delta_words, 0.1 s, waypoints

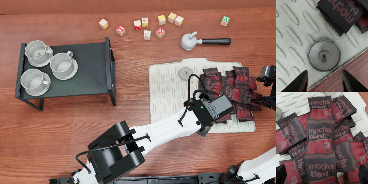R 398 757 286, -59 77 24, 39 1 92, 83. L 181 813 195, 16 96 22, 79 1 -61, 38. Camera 895, -3 94 35, 100 3 0

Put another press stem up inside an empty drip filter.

R right 0 tipleft 1 close 1 L right 6 down 29 away 8 tipaway 0 close 1
